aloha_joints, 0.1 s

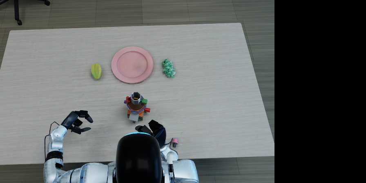R joints 4 7 -4 -9 -97 -53 -67, 190 3 199, 32 93 -16, 10 13 99, 16, tips -51 70 118, -48 92 125, -62 41 42. L joints -6 58 -1 18 -26 -17 -31, 224 224 137, -21 -86 -46, 97 -22 -3, 22, tips 6 73 131, 5 98 128, 45 43 58. Camera -10 0 1082, 38 0 -92, -4 -100 -1
[-0.104, 1.007, -0.019, 0.306, -0.447, -0.301, -0.541, 0.23, 0.006, 0.073, 0.131, 0.005, 0.098, 0.128, 0.045, 0.043, 0.058, 0.069, 0.128, -0.062, -0.165, -1.693, -0.929, -1.164, 0.17, -0.051, 0.070, 0.118, -0.048, 0.092, 0.125, -0.062, 0.041, 0.042]

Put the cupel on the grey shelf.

[-0.108, 1.018, -0.005, 0.309, -0.449, -0.288, -0.538, 0.29, 0.006, 0.073, 0.131, 0.005, 0.098, 0.128, 0.045, 0.043, 0.058, 0.069, 0.128, -0.062, -0.165, -1.693, -0.929, -1.164, 0.00, -0.051, 0.070, 0.118, -0.048, 0.092, 0.125, -0.062, 0.041, 0.042]
